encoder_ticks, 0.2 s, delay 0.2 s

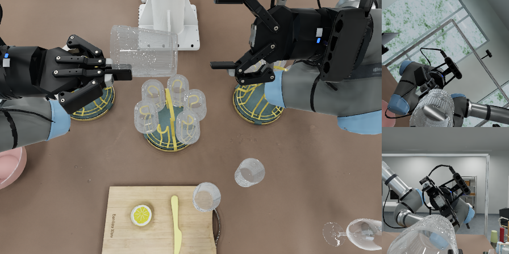R joints 61 -36 58 40 131 49, 599 -83 500, -2 100 -4, 100 2 1, 7. L joints -60 -143 -68 -213 -127 -104, 565 52 542, -1 -100 -1, -57 0 82, 88. Camera 834 -16 815, -40 9 -91, 7 100 7
2747,1639,2707,2508,3537,2608,7,1371,423,1272,-374,607,864,88

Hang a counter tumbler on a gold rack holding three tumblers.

2741,1671,2680,2540,3531,2632,0,1371,423,1272,-374,607,864,88
